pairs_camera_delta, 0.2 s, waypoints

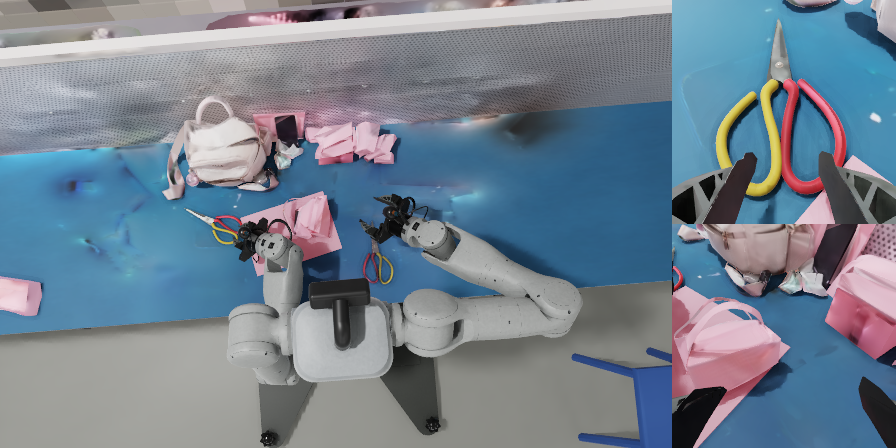R 97 -42 1463, -64 -34 69, 59 -79 16, 82. L -321 29 1610, -67 -20 72, 46 -87 18, 42. Camera 1615, -2 -21 -98

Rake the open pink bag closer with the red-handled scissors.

R: rotation rx=-0.1 ry=+0.0 rz=+0.0 grip=+1 | L: position x=-16 y=-5 z=+14 rotation rx=+0.2 ry=-0.2 rz=-0.1 grip=-1
